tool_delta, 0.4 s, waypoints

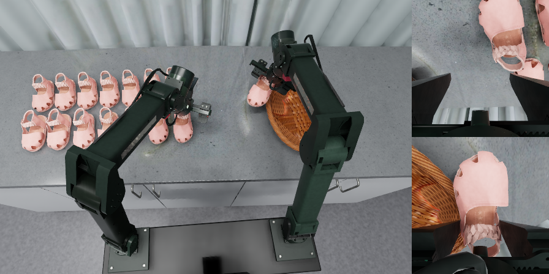R 215 692 526, -4 93 37, -84 -23 48, 59. L -50 699 413, 22 90 37, -94 10 33, 83. Camera 823, 0 91 41, 100 0 0

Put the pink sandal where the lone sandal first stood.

R561540488508503527494 L489460475516467534501
